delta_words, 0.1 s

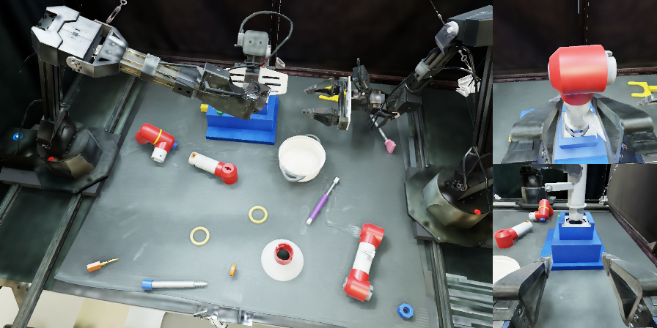R 153 679 631, -99 3 15, 15 -3 99, 63. L 16 584 649, 11 38 92, 99 1 -12, 33. Camera 777, -1 84 54, 100 2 0

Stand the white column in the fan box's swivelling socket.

R right 0 L left 1 down 6 cw 1 close 33
